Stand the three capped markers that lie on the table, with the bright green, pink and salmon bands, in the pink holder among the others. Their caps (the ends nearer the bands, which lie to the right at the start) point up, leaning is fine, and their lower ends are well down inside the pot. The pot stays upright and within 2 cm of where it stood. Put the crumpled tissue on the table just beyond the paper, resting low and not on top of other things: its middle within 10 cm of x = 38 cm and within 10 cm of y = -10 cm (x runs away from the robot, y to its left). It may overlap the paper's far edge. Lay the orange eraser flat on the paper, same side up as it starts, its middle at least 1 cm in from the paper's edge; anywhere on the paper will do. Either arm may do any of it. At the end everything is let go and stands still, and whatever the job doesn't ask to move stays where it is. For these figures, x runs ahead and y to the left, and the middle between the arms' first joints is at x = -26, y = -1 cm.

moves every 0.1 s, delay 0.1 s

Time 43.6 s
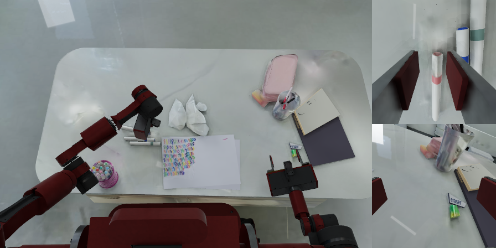C565 R594803360498536593595472513092e617787216 L464821394501600500477500403027e410760338

hold
L499505499
L499509498
L499510498
L500509500
L500508500
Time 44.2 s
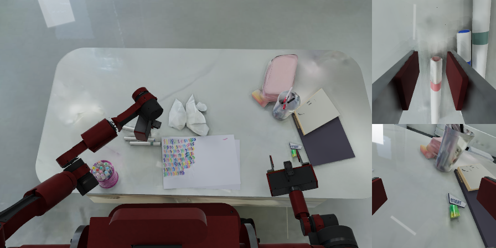C565 R594803360498536593595472513092e617787216 L464824393501600500477500403027e410761337

L500508500
L500505500500500501473
L500501500500500501473
L500500500500500500488
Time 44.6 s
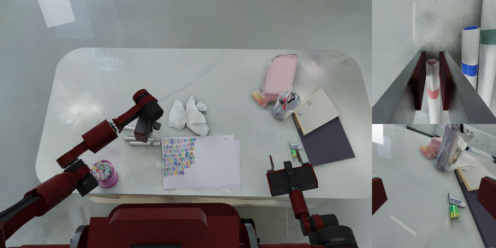C565 R594803360498536593595472513092e617787216 L464827393500600500477500403013e411761337

L500500500500500500488
L500500500500500500488
L499486499500500498490
L498471498499500496490
L494465493497500490490
